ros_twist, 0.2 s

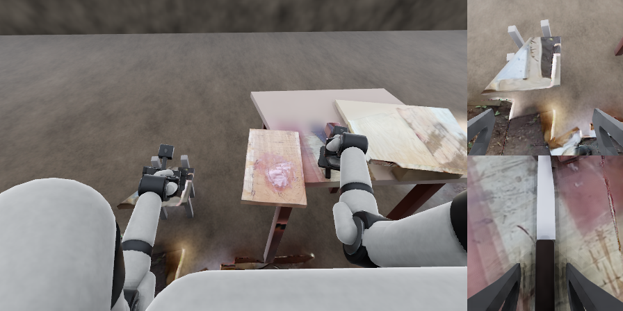R 620 -300 18, 53 -15 -84, -28 -96 -1, 41. L 582 275 -3, 72 11 -69, -1 -99 -17, 89. Base. Camera 65 58 629, 70 -2 -72, -2 -100 1

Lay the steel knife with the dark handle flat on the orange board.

right_twist: {linear: {x: -0.002, y: 0.001, z: -0.020}, angular: {x: 0.00, y: 0.00, z: 0.00}}
right_gripper: {position: 0.042}
left_twist: {linear: {x: 0.000, y: 0.000, z: 0.000}, angular: {x: 0.00, y: 0.00, z: 0.00}}
left_gripper: {position: 0.089}
cmd_vel: {linear: {x: 0.000, y: 0.000}, angular: {z: 0.00}}
